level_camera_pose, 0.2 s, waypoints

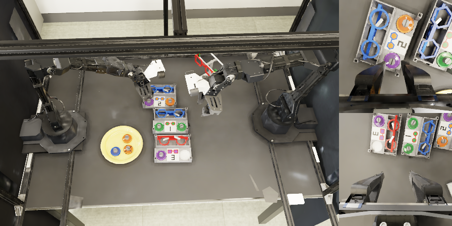R 120 946 596, -34 94 -6, -16 0 99, 50. L -84 1094 763, 34 93 12, 34 0 -94, 29. Camera 1175, 0 86 52, 100 0 0
R530737399466594494484500599050 L479773441534593512534500406029

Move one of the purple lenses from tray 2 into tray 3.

R530737399466594494484500599051 L478777441532594512534500406029
